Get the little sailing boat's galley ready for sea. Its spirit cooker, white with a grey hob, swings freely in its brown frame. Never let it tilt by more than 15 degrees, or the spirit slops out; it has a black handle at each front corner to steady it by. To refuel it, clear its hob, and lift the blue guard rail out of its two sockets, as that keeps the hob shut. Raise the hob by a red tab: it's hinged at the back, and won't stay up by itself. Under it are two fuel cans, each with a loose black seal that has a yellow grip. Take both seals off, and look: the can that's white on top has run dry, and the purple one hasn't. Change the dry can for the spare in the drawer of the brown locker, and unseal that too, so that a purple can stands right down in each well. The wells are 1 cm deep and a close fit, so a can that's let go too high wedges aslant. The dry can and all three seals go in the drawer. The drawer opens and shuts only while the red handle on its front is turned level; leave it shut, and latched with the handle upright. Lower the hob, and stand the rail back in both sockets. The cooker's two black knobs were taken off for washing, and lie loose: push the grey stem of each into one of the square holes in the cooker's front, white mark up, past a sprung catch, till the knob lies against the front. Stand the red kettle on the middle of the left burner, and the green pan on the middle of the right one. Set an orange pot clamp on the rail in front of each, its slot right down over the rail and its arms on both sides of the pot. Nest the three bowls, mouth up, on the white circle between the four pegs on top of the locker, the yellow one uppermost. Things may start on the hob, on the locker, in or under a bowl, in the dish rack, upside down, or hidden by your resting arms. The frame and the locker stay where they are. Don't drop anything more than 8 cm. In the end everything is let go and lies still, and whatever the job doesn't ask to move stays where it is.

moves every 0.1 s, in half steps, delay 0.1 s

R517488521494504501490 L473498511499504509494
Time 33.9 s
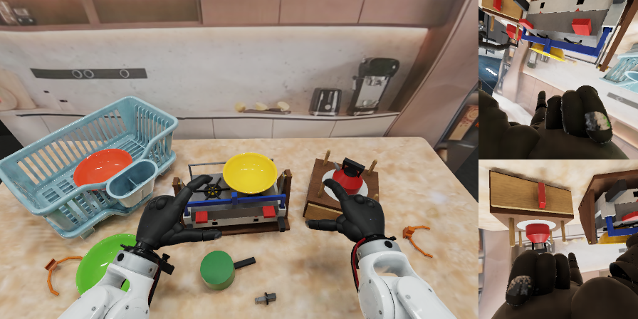C544 R551633341443564551456529415093e582604211 L479615328592528528480472594094e407604212

R536474540487508501490 L447496523498508518494
R549460554487510501486 L430490533499508523493
R546456554490510501490 L434490531500508522495
R546458554490512501487 L434490531500508522493
R546462554489512502491 L434494531499508523500
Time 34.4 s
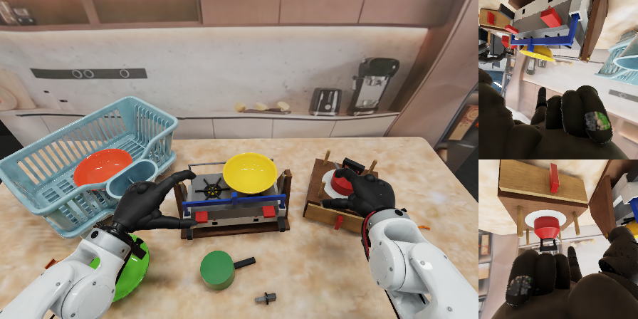C544 R560627352446570547448516416067e584604221 L464615334587544520493472596080e397599217

R546462554487510501487 L434494531499506523494
R546462554487510501490 L434494531499506523500
R546460554489510502487 L434494531499508523494
R547462552487510501490 L431494531497508522495
R547462552487512501486 L431494531498508521493
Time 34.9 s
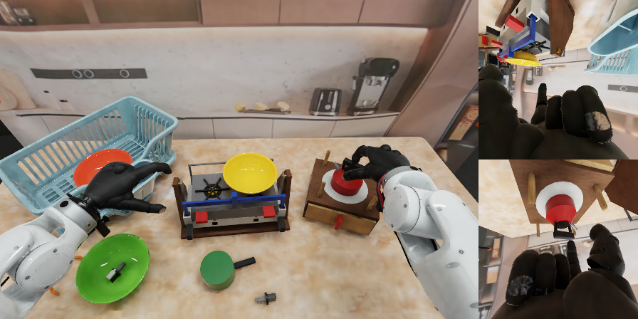C544 R572619364449575542440504420042e587602237 L448613342578562512506473596068e387591224

R544464553487510501491 L431494531500508522500
R526476534493506500500 L430496533499506523494
R508488513 L431496531497506522500
L431494531497508522494
L431496531497508522500
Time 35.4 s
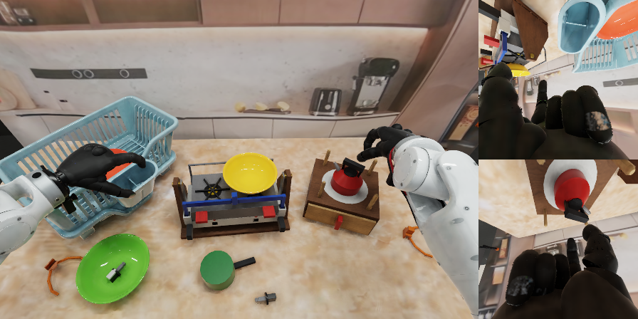C544 R577615371450577540437500423032e588599247 L431612349565576506519477595055e381583233

L431496531497506522494
L433496530497506522495
L434494531497508522493
L431494531497508522500
L434498531498506521494
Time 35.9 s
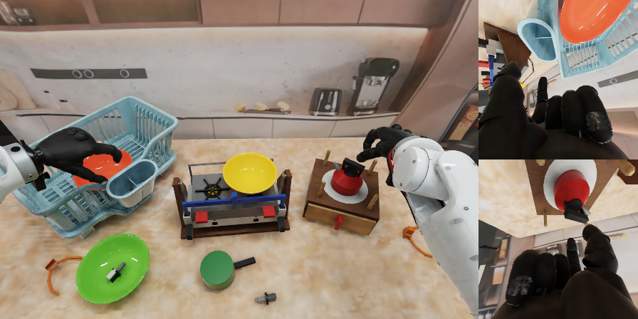C544 R577615371450577540436499423032e588599247 L414611357548588499531484594042e379578242

L435502529498506521500
L442506526498506521494
L449510526498506521500
L457520522497508519500
L461524520495508518500e502476537
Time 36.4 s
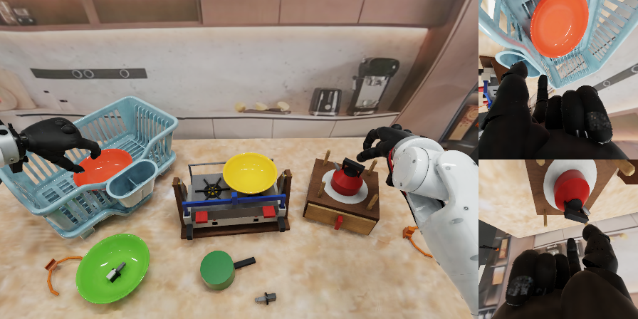C544 R577615371450577540436499423032e588599247 L399613363529596495539493592031e380575252

L463532516494508520500e500474533
L461540512495508523500
L468544512496506521500
L476546511494506520500
L479542510495508518500
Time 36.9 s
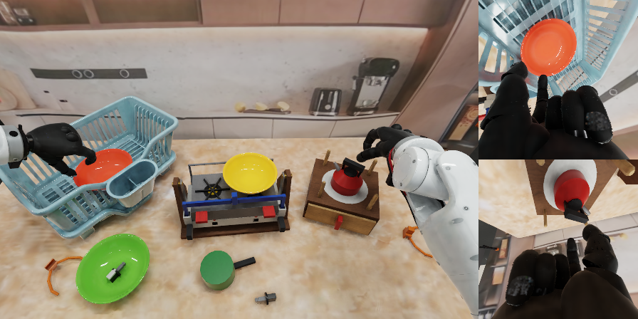C544 R577615371450577540436499423032e588599247 L390623367508599490546505589031e382572260

L482534510496506514500e505482525
L484530506495504511500e503480521
L487518501497502508500
L489514502498502506500
L492514504500502507500
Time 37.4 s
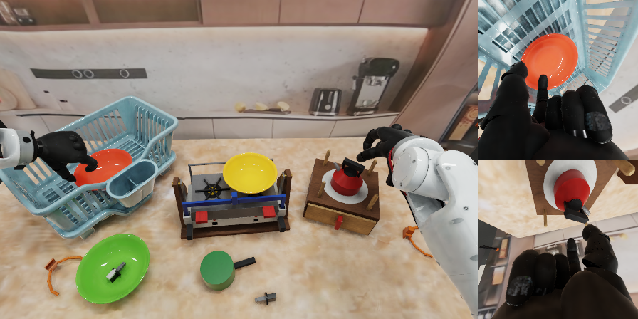C544 R577615371450577540436499423032e588599247 L387630368498599487549512586031e384570265

L492514504498502506500
L493514503498502506500
L495512504499502504500
L495514504499502504500e502486511
L495512504498502506500e501484513
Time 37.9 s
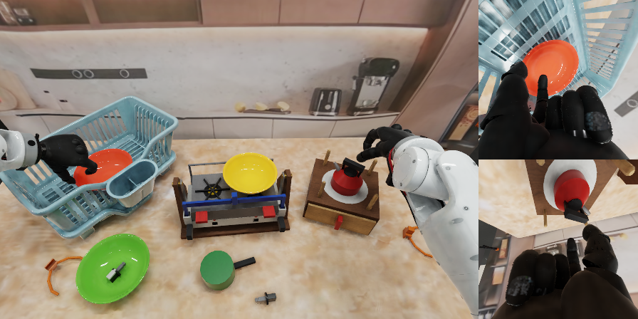C544 R577615371450577540436499423032e588599247 L386633369494599487550515585031e385569267

L491508499497502505500
L493502500
hold
hold
hold
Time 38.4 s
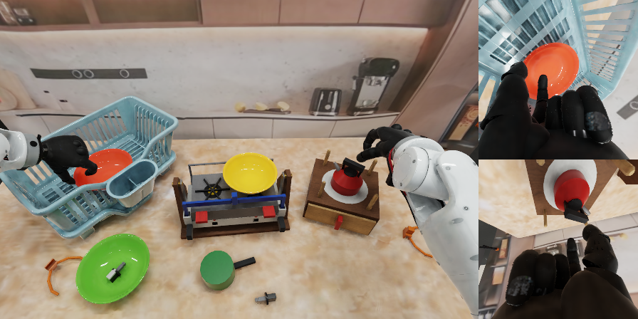C544 R577615371450577540436499423032e588599247 L384634369492599486550517585031e385568268

hold
R495528504503500499500
R489556509
R486550503
R489534502
R490528508
R488526504
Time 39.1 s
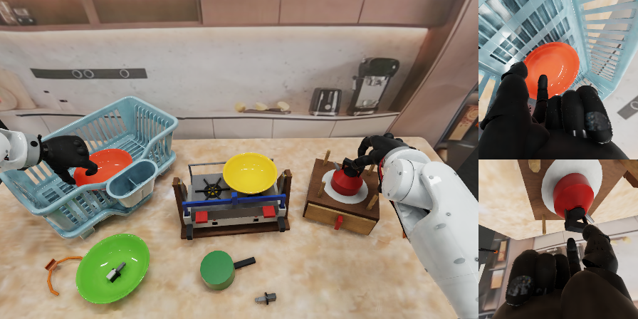C544 R576624373451577541436501423032e586601246 L385634369492599485550517585031e385568268

R492514502
R496504502502498501469
R494502501502498501469
R496502499500500500493
R497500501500500500493
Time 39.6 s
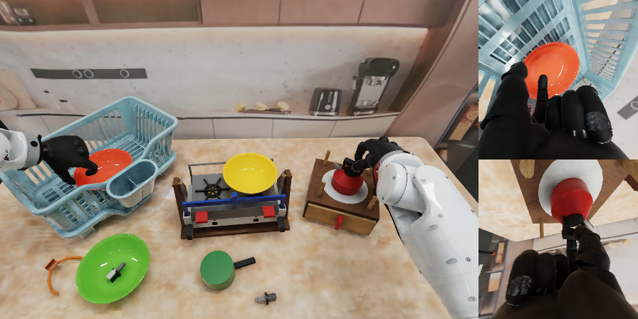C544 R575626373451577541437501423012e585601247 L385634369492599485550517585031e385568268

R497500501499500502493
R496488499
R497478501
R499452502
R503430502
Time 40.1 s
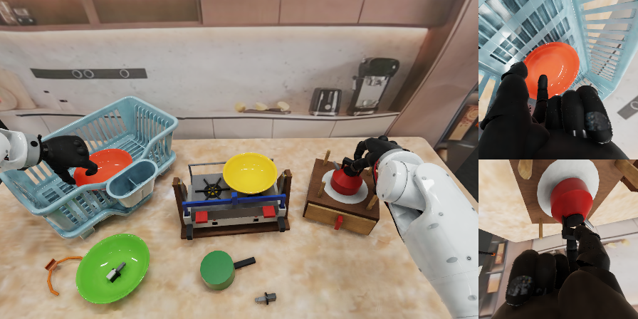C544 R574623373450577540437499423012e585601247 L385634369492599485550517585031e385568268

R502446504
R502476504
R502496501
R503496499
R503496499
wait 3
R507466476
R510434449
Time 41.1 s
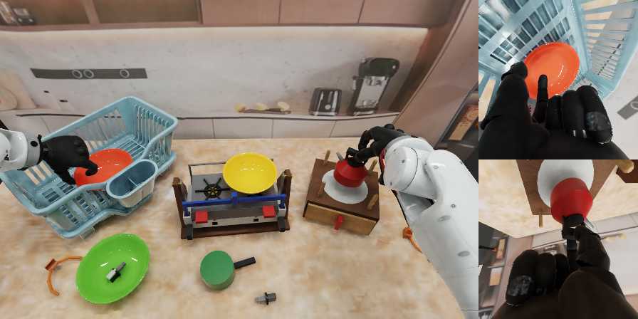C544 R575614371450577540437499423012e588599247 L385634369492599485550517585031e385568268

R515414438
R511418436503502499493
R513434437
R513448437500502500493
R520480437
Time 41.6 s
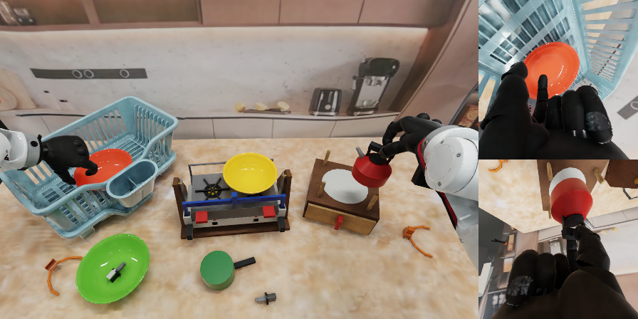C544 R578596355451577541435499424012e595596237 L385634369492599485550517585031e385568268

R523500439501504498493
R524532442
R522546448500504500493
R519548457
R519548460497502501493
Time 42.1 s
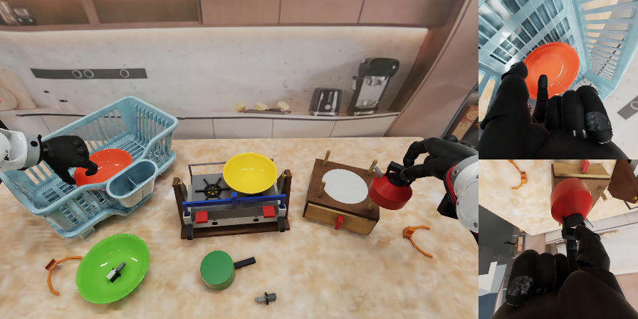C544 R584602342452577543433500426012e595596221 L385634369492599485550517585031e385568268

R521552457497504501493
R520556455
R520556455
R522558455499504502493
R522558455
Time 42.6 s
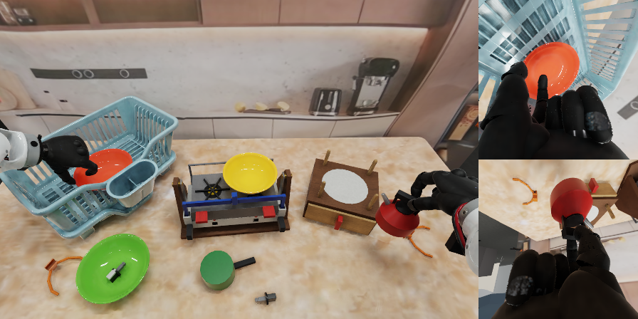C544 R589614332453577544431500427012e589597207 L385634369492599485550517585031e385568268

R522558455497504501493
R525558454
R522558455497504501493
R524558453497506501493
R524560453
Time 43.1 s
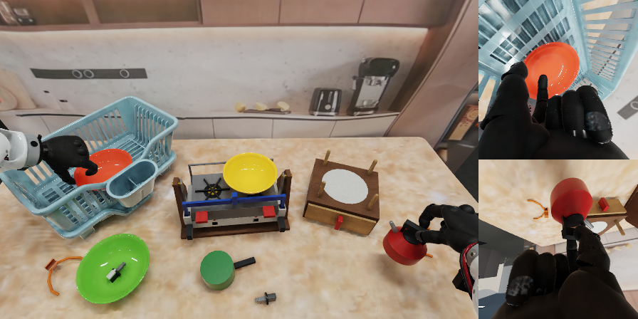C544 R595627321455577545429500429012e583596195 L385634369492599485550517585031e385568268

R524558453499504502493
R522558459
R518554466
R513546473497504501493
R509534479
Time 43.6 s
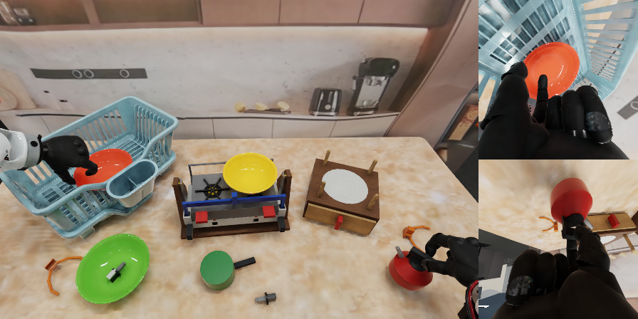C544 R600639313456577546428500431012e578595188 L385634369492599485550517585031e385568268

R500530488
R499530494
R498528496
R497522498
R497518498
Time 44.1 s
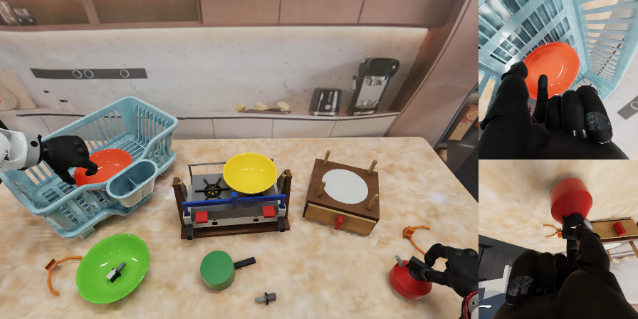C544 R600645311456577546427500431012e576595188 L385634369492599485550517585031e385568268

R497516498
R498518499
R497518501
R496512499499500502521
R496506499499500502521
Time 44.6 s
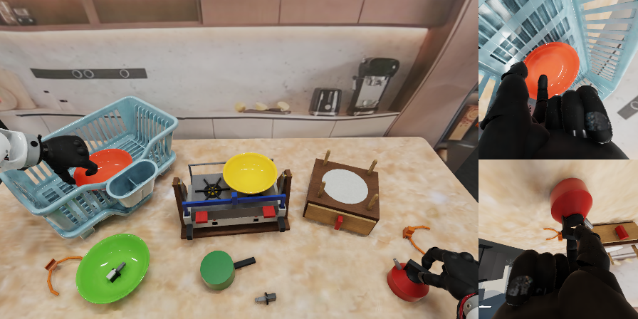C544 R600648311456577546427499431013e576596188 L385634369492599485550517585031e385568268

R497504498499500502511
R497504498
R498504499
R498504499
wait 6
R504476493 L498528499
R510452488 L494556498502500497500
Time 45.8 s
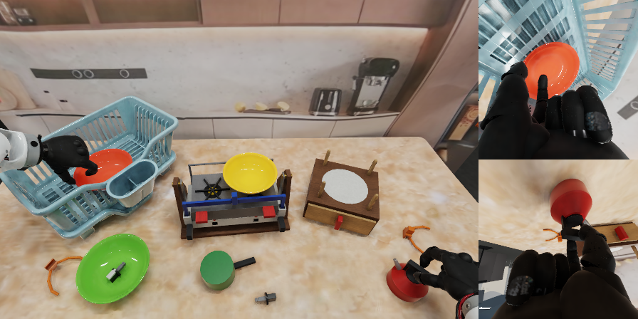C544 R600648310455577545427497431024e576595188 L385635370492599486550516585031e386568269

R519436486 L493560496
R522436485 L492548495
R514462493 L497526498
R507486497 L498514499
L497506498500498500471
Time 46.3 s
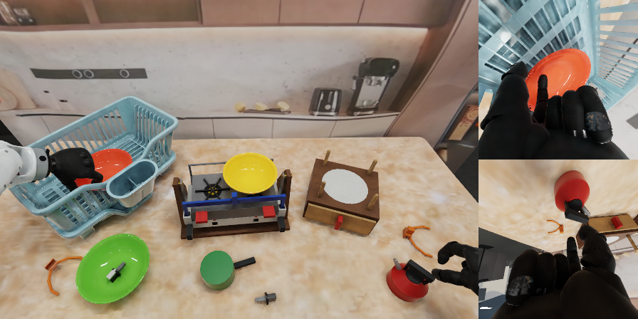C544 R603637308455577546427498432024e577592185 L384645369493599486550515585031e389571272

L498502499500500500471
L498502499499500502492
L497502498499500502492
L498502499500500500492
L498480499
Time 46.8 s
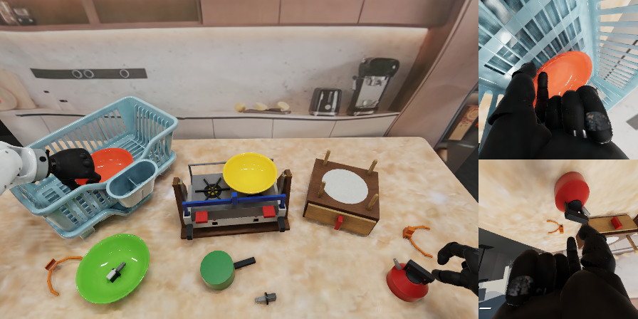C544 R603637308455577545427498431024e577592184 L384645369493599486550515585013e389571271

L498460499
L499468502
L499472502500500500494
L500468500
L498464503
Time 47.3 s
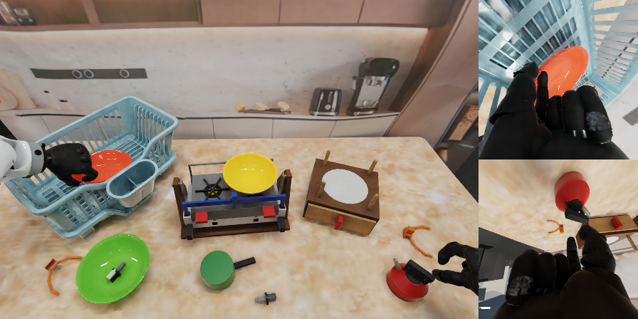C544 R603637308455577545427498431024e577592184 L384638369493599485550516585008e387569270

L498472503
L501476503e489480495
L499478502e489480495
L494482501
L497484501
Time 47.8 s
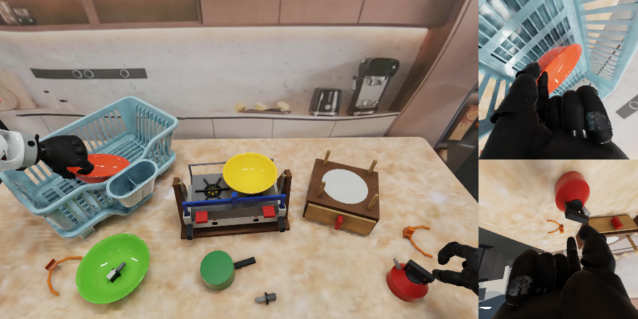C544 R603637308455577545427498431024e577592184 L384633369493599486550516585005e385566269

L499482502
L499484502
L501490503
L499494502
L499494502
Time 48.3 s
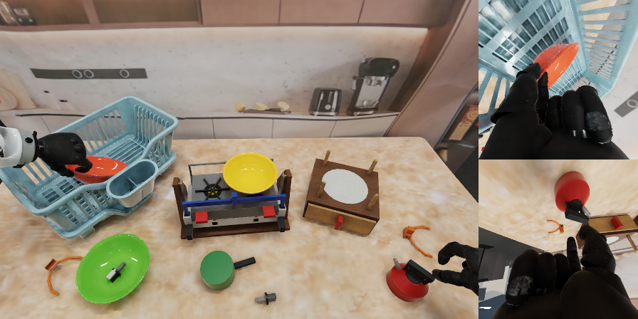C544 R603637308455577545427498431024e577592184 L384631369493599485550516585004e384565268

L499494502
L499496502
hold
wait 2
L502498501e498496499
L506498502e496486502
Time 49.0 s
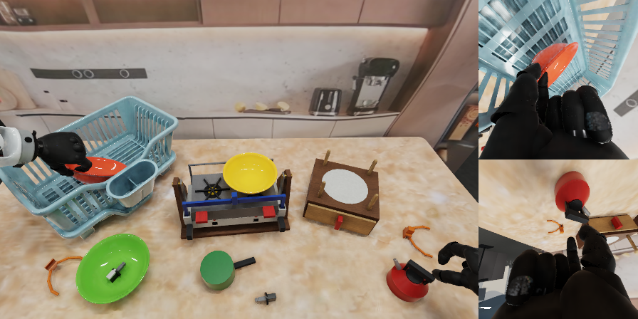C544 R603637308455577545427498431024e577592184 L384631369494599486550515585004e384564268

L506500502e496476507
L501504498e497472508
L493504496e497474508
L492504495e498482506
L493504496e501492503
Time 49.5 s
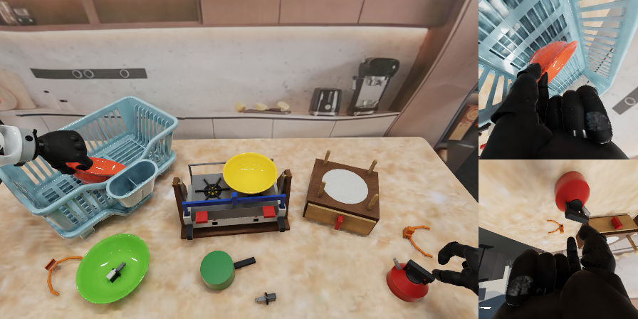C544 R603637308455577545427498431024e577592184 L385630370494599486551515585003e383559269

L494504498
L497504498
L497504498
L498504499
hold
hold
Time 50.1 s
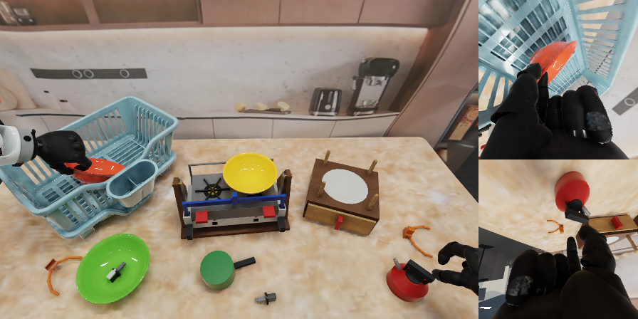C544 R603637308455577545427498431024e577592184 L384630369493599486550515585003e382558269

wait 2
L516462498501500498500
L532422499504502498500
L546394506508504496500
L552392508509504494500
L555402500511506495500
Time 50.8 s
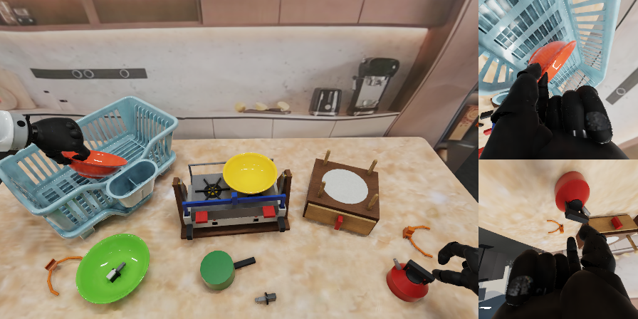C544 R603637308455577545427498431024e577592184 L391614369495599487551513585003e378554264

L558408495513506494500
L570418488514508493500
L575424485515508491500
L573440481515508491500
L567450482517506492500
